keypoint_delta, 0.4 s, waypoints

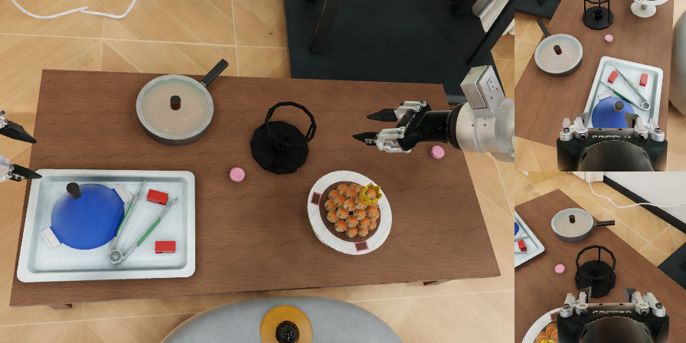R 310 629 395, -48 78 41, 60 -5 80, 51. L -231 629 284, 47 87 16, 32 0 -95, 60. Camera 1068, 16 90 41, 98 -18 0

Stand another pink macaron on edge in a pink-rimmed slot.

R651508509484480526501480524 L500500500499500504501500496
